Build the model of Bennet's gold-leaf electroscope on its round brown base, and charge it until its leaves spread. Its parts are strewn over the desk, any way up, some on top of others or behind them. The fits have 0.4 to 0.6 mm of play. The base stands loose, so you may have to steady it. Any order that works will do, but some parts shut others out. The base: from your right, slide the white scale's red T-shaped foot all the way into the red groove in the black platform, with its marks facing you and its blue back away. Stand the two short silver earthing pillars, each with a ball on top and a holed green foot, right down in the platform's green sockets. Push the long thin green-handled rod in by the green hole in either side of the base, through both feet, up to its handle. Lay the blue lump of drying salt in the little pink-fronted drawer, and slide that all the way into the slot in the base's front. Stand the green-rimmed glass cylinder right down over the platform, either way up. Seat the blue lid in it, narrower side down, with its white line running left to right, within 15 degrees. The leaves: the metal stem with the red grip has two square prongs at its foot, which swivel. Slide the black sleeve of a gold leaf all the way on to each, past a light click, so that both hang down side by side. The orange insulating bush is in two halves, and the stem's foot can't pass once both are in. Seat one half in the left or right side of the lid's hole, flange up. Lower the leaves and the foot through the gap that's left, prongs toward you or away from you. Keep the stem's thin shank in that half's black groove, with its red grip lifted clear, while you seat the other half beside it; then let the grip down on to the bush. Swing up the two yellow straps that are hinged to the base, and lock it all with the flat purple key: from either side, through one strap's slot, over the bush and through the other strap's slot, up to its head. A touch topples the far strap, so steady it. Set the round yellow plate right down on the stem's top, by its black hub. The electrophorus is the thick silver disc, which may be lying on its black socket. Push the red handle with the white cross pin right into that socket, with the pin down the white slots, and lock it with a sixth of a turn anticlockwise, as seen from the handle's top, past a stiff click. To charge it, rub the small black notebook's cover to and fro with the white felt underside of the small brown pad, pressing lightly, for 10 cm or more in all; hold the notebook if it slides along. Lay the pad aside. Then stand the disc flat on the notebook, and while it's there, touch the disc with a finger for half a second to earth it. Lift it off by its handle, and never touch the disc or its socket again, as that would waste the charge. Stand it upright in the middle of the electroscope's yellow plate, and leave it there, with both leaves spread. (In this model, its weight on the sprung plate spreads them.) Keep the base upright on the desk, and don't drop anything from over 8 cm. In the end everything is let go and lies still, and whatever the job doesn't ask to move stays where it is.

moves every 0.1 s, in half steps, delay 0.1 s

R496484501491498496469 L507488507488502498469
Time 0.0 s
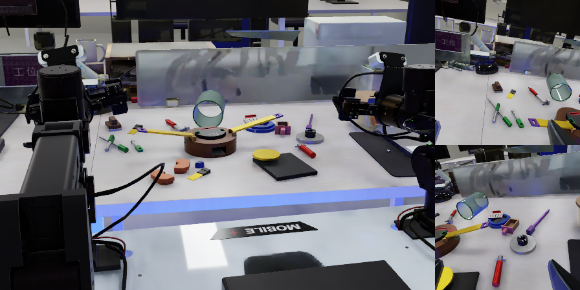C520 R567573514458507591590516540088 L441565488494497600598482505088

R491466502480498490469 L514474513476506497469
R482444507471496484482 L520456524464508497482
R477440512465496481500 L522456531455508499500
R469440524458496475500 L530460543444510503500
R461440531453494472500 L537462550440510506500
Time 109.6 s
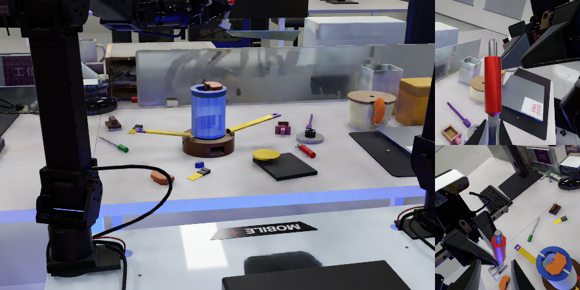C520 R512520531407531518532549581026 L506531526590501543542473413008

R476512507495502497500
R484506507
R487506505
R485508505
R483508505
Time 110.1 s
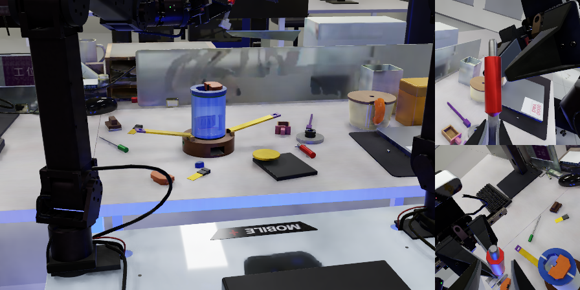C520 R508522532407533518533551579026 L506531526590501543542473413008

R485506505
R485506505
R489504504
R493502503
hold
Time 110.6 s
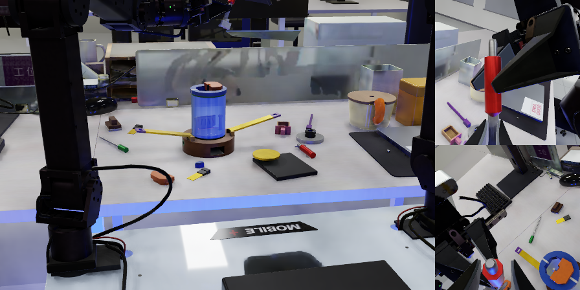C520 R505523533407533518534551579026 L506531526590501543542473413008

hold
R498502502
R498502502
R498502502
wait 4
R500502500500500500474
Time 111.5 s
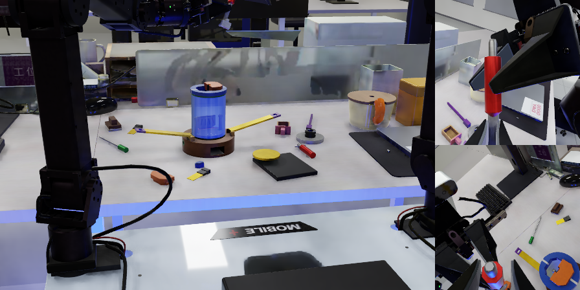C520 R505523533407533518533551579026 L506531526590501543542474413008

R500502500500500500474
R500502500500500500488
R502502500500500500488
R502502500500500500488
hold
hold
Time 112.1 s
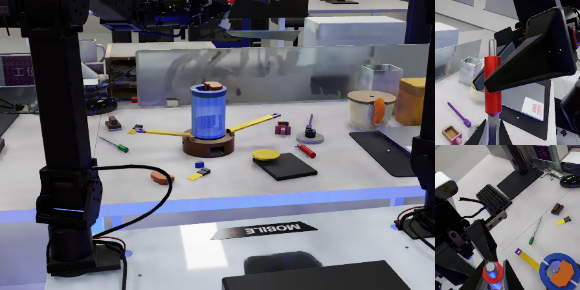C520 R504523533407532518533551580013 L506531526590501543542474413008

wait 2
L500500500500500500514
L500500500500500500513
L500500500500500500511
R500496500
R498496500
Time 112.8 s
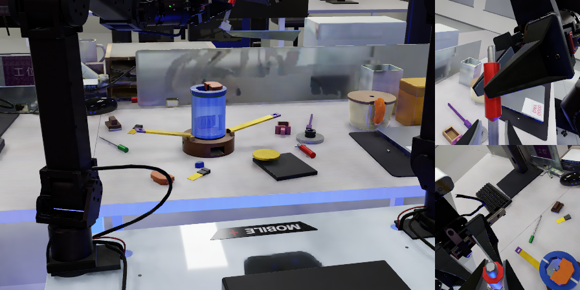C520 R505524533407533518533551579013 L506531526590500543542474413020

R498496500
R500496500
R500496502
R500496500
R500496500
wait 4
L483502492500500500520
L469502483500500500520
L446504483500498502511
L435510487497496504500
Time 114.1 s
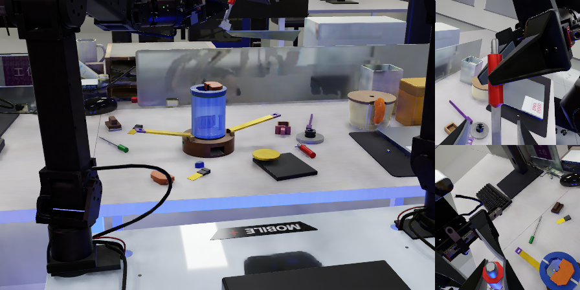C520 R505523533407533518533551579013 L502531524590501544542474413039

L440534533490484508500
L453554572485474513500
L453574601480466520500
L448584606479464524500
L446584593481466525500
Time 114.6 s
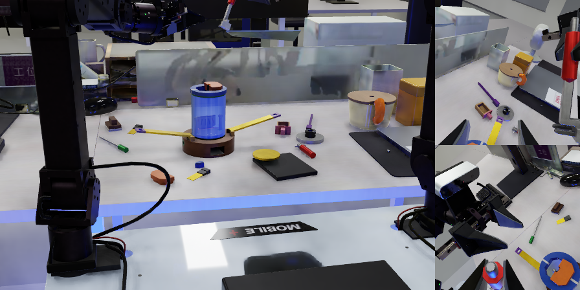C520 R505523533407533518533551579013 L489541536581514557558470424039

L449582579481470525500
L442588574480472529500
L434600574477472532500
L428612565472472535500
L425614556472474537500
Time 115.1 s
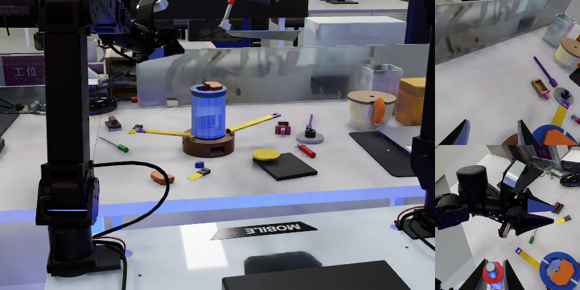C520 R505523533407533518533551579013 L476562556560540569580474446039

L419614545472478539500
L417618536469480541500
L414618521467482542500
L414620511465486542500
L426598501470490535500
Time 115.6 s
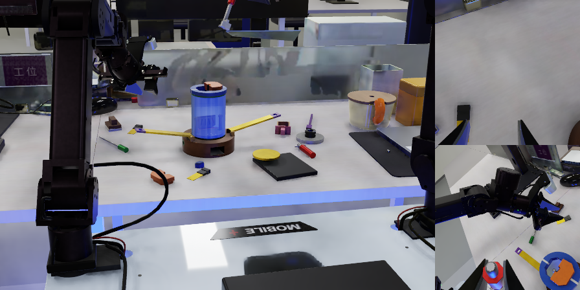C520 R505523533407533518533551579013 L458589565532571563593489465039

L442576496474494527500
L468536496487498516500
L489514496494500507500
L498504498
hold
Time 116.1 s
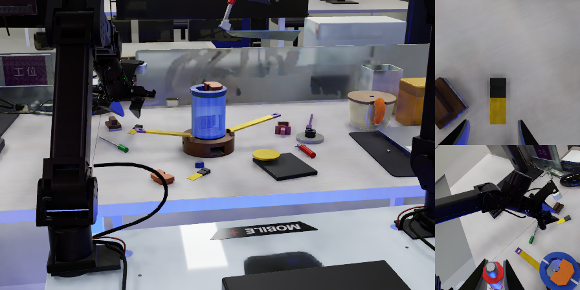C520 R505523533407533518533551579013 L448601565519582554595499470039

hold
L501512504
L502522509
L505530515500502502500
L504528519
L506522520
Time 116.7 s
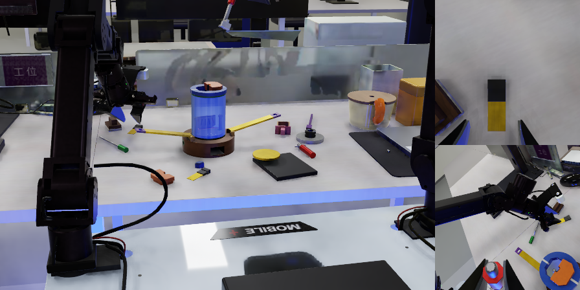C520 R505523533407533518533551579013 L449605566518583553595499469039

L503512513
L504508511
L502510513
L502512513
L502512511
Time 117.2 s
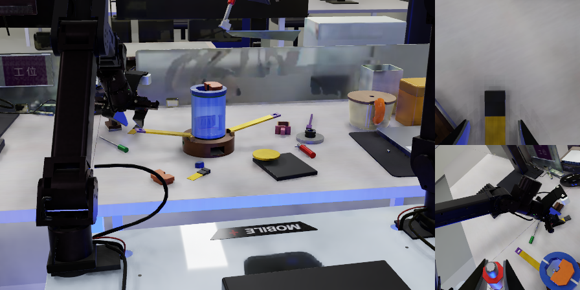C520 R505523533407533518533551579013 L450609569518583553595499468039

L502510511
L503510513
L502506509
L501502504
hold
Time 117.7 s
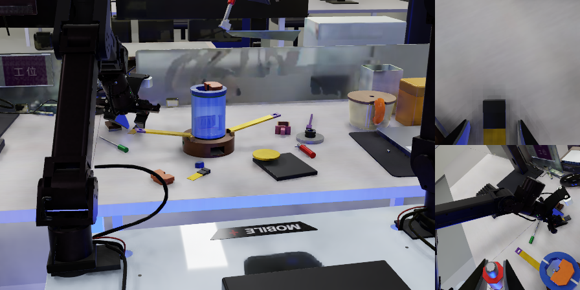C520 R505523533407533518533551579013 L450610570518582554595500468039

hold
hold
hold
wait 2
L500502500500500502460
L500502500500500502460
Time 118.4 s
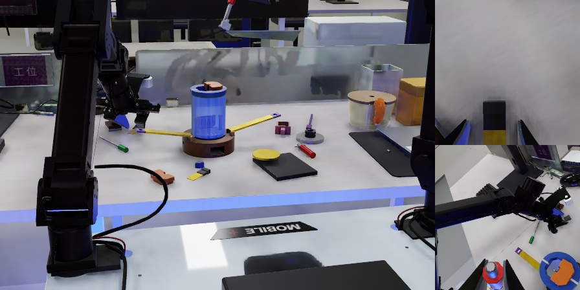C520 R505523533407533518533551579013 L450610571518582554595500468032

L500502500498500502475
L498502500498500500484
L499502496498500500484
L499502496498500500484
L498502498
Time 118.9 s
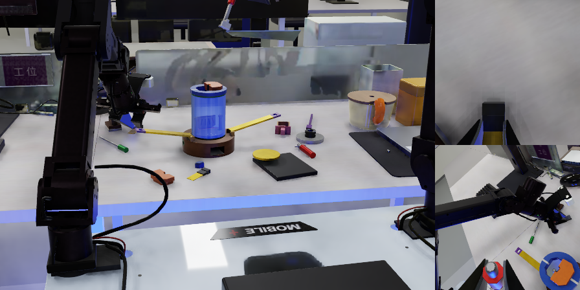C520 R505523533407533518533551579013 L450610571518582554595500468017

hold
L501502496
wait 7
R491512492504494503490 L500494498
R485522485507490507490 L500486498
R478536477508484510490 L506456499505500497490
R475538472512480513490 L515426505511500494490
R484522480510486510490 L547394510531506480490
R494504491507494506490 L580380510544510464490
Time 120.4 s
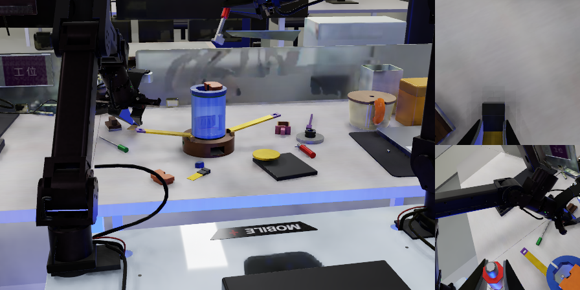C520 R501530529404527510523550584013 L451605568519583553595498468017

R498494498 L600374500552516455490
L600370492554520454490
L588376479552522457490
L579384471547522461490
L575386450544524464490
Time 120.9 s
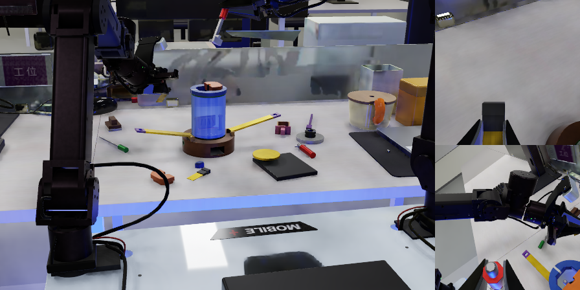C520 R500530528403524509520548585013 L471584562548554569587481455017

L577384434544528462490
L574384419546532464490
L568390408544534466490
L560400396540536471490
L555408389540536473490
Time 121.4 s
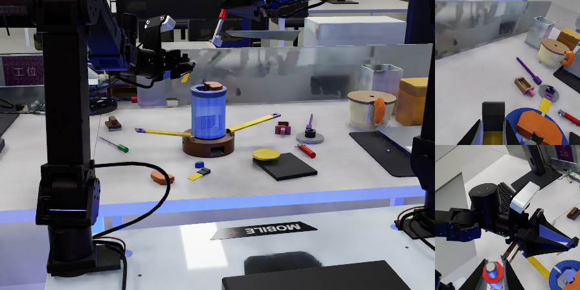C520 R500530528403525509520548585013 L486565543572521566569474433017

L545424397535530480490
L539436410528524483490
L528452440520514490490
L521466466515506495490
L509474486511502498490
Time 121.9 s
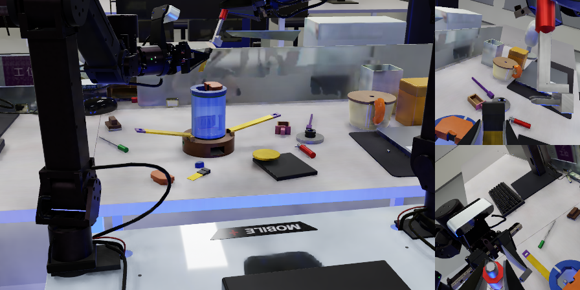C520 R500530528403525509520548585013 L495555523584503554553477418017

L503478496511500498490
L500482500509500498490
L500482500509500498490
L502480500511500498490
L502480500511500498490
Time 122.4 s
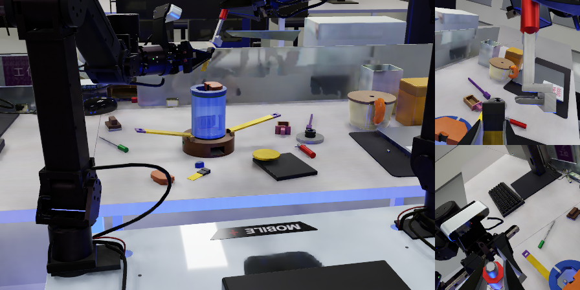C520 R500530528404525509520548585013 L496554522584502553552478418017

L502484500508500500490
L500490500
L500492500
L500494500
hold
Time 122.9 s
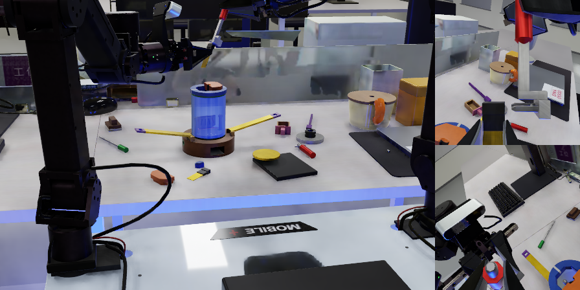C520 R500530528404525509520548585013 L496553522584500554552480417017

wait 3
L498498500
L496494497504500501490
L496496497
hold
hold
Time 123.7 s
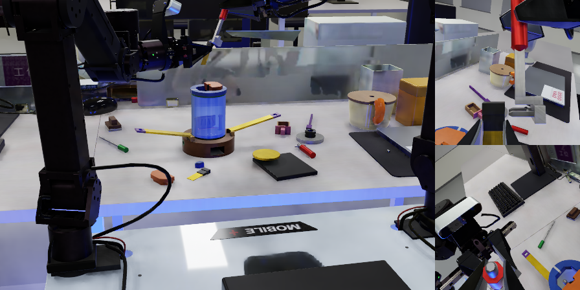C520 R500530528404525509520548585013 L496551521584499554552481417017

hold
L499504496
L499504494498500502490
L499502496
hold
L500504500
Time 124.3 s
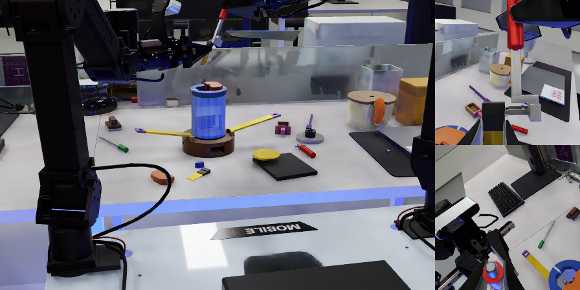C520 R500530528404525509520548585013 L496551520584499554553482417017

L500504500
hold
hold
hold
hold
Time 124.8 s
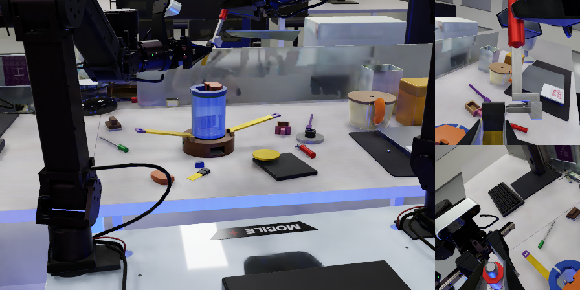C520 R500530528404525509520548585013 L496552520584500553553481417017

hold
L500498500
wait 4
L502498498
hold
L502500498
L503500496
L504500493
L506500491
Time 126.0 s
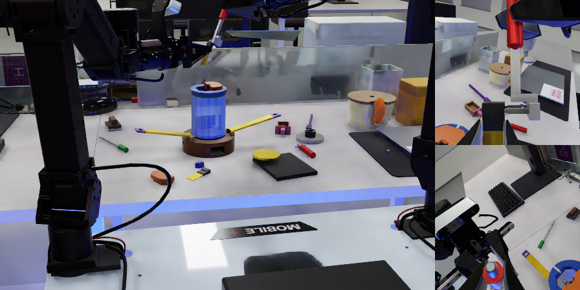C520 R500530528403525509520548585013 L496551520584500554553481417017

L506502491
L505502495
L505502495
L505502497
L503502496
L503502496
L503502496
hold
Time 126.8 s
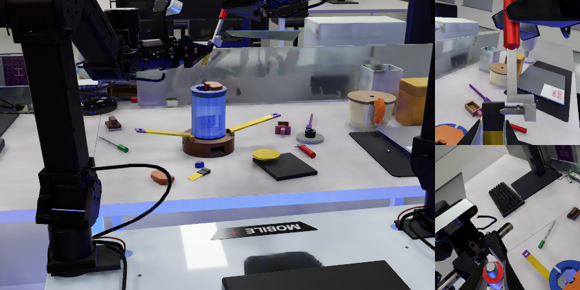C520 R500530528403525509520548585013 L496551519584500554553481418017

hold
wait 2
L503500495
L506498489
L506498491
L506498493
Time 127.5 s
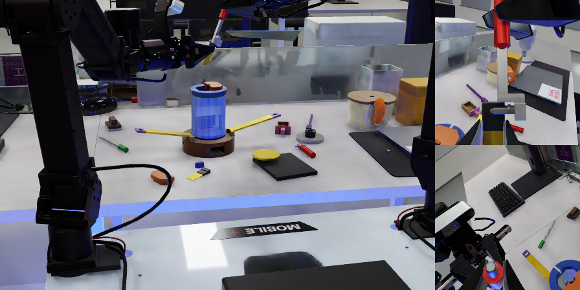C520 R500530528403525509520548585013 L497551518585500553552481417017

L506498491
L506498491
L506498491
L508498489
L509498487
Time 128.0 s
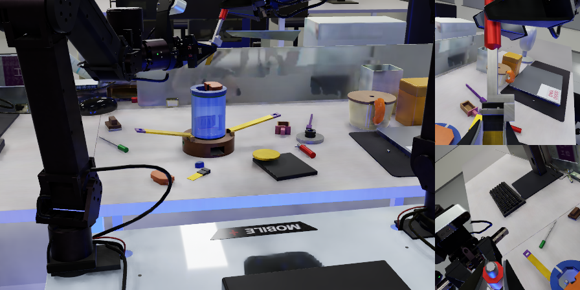C520 R500530527403524508519548585013 L498550516584500555554481418017

L511498484
L514496480
R501500504 L514496482502506500490
R501500504 L510498490502508500490
R501500506 L507500497502510500490
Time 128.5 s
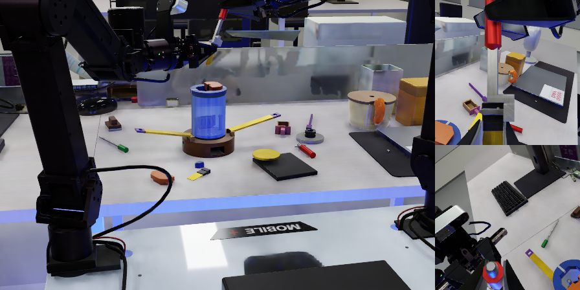C520 R500530527403524507518549585013 L498550515582501558557481420017

R501500506 L506500499502510498490
R501500504 L507498497502508498490
L505496495500506498490
L506496493500506500490
L507498493500506500490
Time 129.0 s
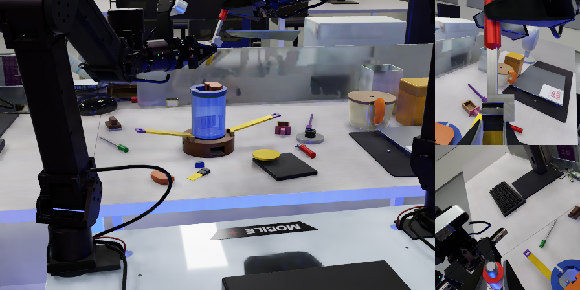C520 R500530527403525508520548585013 L498550516583500556555482419017

L507498493500506500490
L506498493500506500490
L506498493500506500490
L506498493
L505498495
L505498495
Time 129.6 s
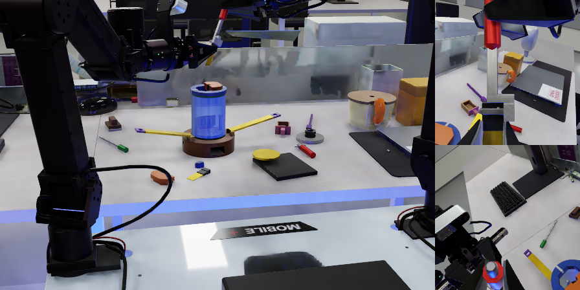C520 R500530527403524508519548585013 L498550516583501556555481418017

L505498495
L505498495
L503498496
L503498496
L503500496
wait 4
L502498498500502500514
L502498498500502500513
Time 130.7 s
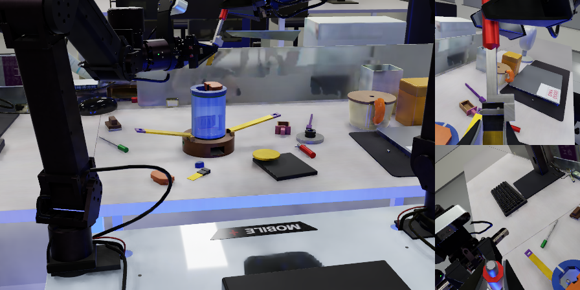C520 R500530527403524508519548585013 L499550515584501555554481418018

L500498500500500500511
L497500505
L495500505
L495500505
L494500507
L497500505
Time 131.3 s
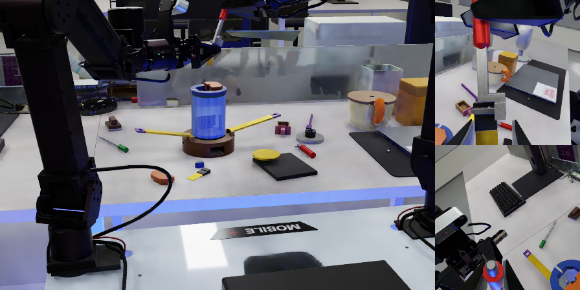C520 R500530527403524509520548585013 L500550514585500553552481417030

L497500505
L497500504
L497500504
L497500504
L497502504
L497500504
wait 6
R499500496
R499500496
R499500496
hold
R508494500504496499490 L485502493500500500510
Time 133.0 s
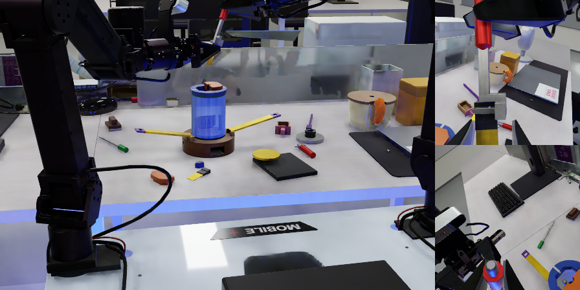C520 R500530528404525509520548586013 L499550515584500554553481417030

R518488504511494498490 L471502484500500498510
R514466501525490499490 L464514478496498501506
R504448491533486499490 L463524480491496504500
R491446486531486500490 L486570497472488517500
R483458484525488499490 L507610514455482530500
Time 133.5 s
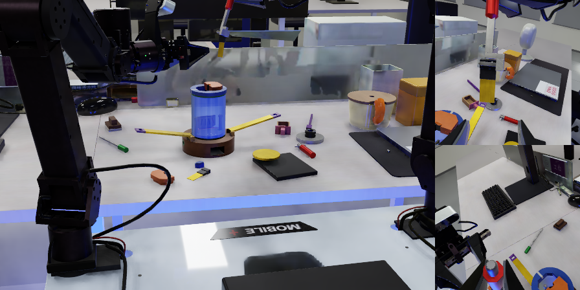C520 R503523530404524511519532593013 L493552511583503555555480419040

R486480487511492498490 L514634511451478541500
R494494491 L508632502454480548500
R498498491 L500638478455488560500
R498498491 L492644460453492570500
R498496491 L479634441456500575500
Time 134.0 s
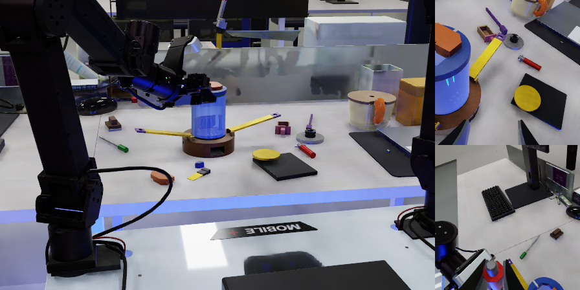C520 R501520529404525511517524595013 L496579511566550556572477435040

R498496491 L467618432461506574500
R500496492 L462588435468508565500
R499498494 L461570439474510558500
R499498496 L473540462485506536500
R500498498 L484522480492504517500
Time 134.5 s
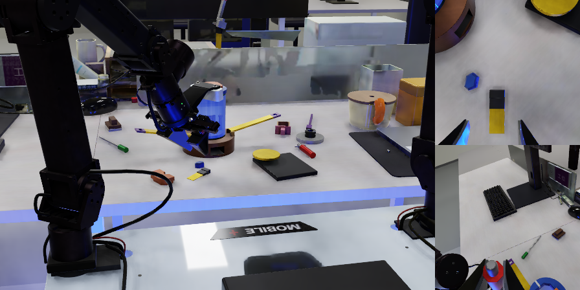C520 R501520529404525509516525596013 L490599498535586537576497435040

R500498498 L493508493497502505500
L495506495
L495506495
L495508495
L497506495
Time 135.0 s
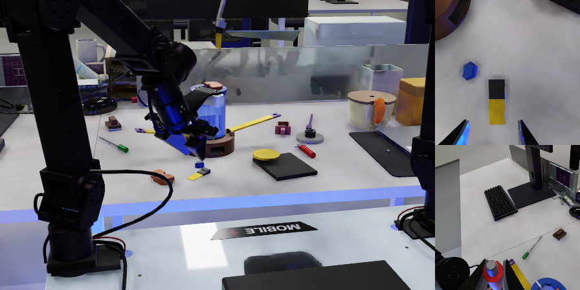C520 R501520528403525509515525596013 L489600496532588535575499434040

L496504497
L498502498
L498502500
hold
L504510503
L507520507
